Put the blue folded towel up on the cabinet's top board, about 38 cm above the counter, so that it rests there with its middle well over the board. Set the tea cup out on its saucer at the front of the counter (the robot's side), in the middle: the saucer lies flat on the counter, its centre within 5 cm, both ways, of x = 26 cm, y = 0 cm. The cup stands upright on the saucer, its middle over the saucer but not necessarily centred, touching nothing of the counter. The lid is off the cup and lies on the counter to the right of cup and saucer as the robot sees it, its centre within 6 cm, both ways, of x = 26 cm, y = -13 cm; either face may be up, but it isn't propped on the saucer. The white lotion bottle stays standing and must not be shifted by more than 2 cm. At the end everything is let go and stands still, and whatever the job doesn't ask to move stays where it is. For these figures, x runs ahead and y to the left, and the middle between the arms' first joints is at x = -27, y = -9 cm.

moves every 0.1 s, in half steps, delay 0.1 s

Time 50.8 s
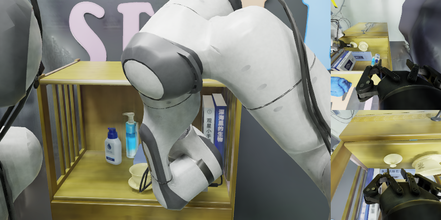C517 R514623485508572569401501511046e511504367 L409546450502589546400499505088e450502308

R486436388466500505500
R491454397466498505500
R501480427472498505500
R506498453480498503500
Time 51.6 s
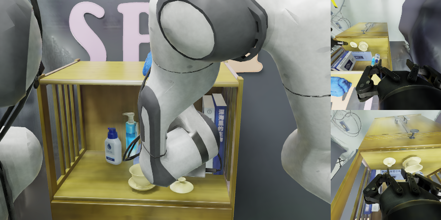C517 R511614469507581558401499512046e523491351 L409546450502589546400499505088e450502308

R502504491492496500500
R498502494494496500500
hold
hold
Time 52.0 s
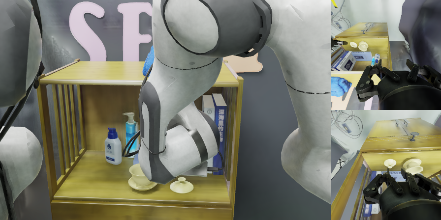C517 R512614468506583555401500511046e524490352 L409546450502589546400499505088e450502308

hold
hold
hold
hold
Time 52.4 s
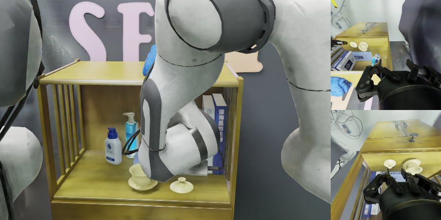C517 R512614468506583555401500510046e525489352 L409546450502589546400499505088e450502308

hold
hold
hold
hold
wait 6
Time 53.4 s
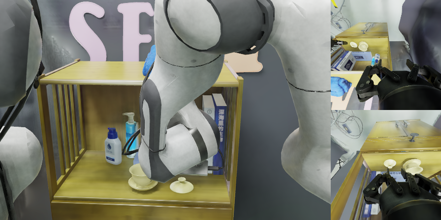C517 R512614468506583555401500510046e525489352 L409546450502589546400499505088e450502308

done
